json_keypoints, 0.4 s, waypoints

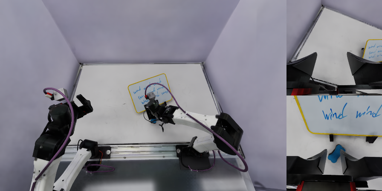R 234 -59 72, 59 27 -76, 42 -91 1, 42. L 186 323 289, 91 22 -35, 30 -94 19, 93. Camera -109 9 853, 52 -1 -85, -2 -100 1
{"right": {"points": [163.0, -91.2, 162.6, 220.9, -30.4, 71.4, 247.3, -86.9, 71.8]}, "left": {"points": [76.4, 297.0, 331.2, 202.2, 270.4, 299.3, 168.9, 375.8, 278.3]}}

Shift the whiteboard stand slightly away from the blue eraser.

{"right": {"points": [165.6, -82.7, 171.9, 224.7, -17.4, 84.6, 252.7, -73.0, 84.2]}}
